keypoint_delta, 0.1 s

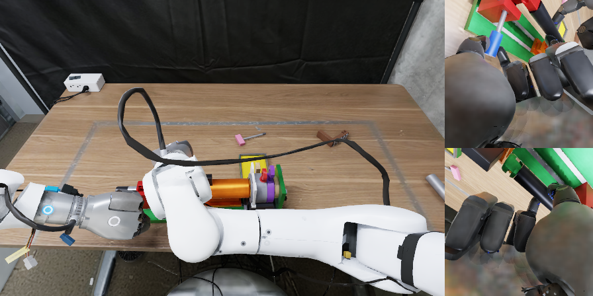R -137 529 358, 9 100 3, 1 3 -100, 18, tips -54 -151 226, -52 -177 225, -27 -140 130, -8 -146 121, 9 -152 116. L -218 559 285, -1 74 67, 100 0 1, 14, tips -56 159 215, -57 183 216, -28 152 127, -8 158 118, 9 162 111. Camera 642, -1 74 67, 100 2 0

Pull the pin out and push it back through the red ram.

R500507498500501481499500515t500501500i500500500 L501500498492502500509502500i500501500m500500500r500500500
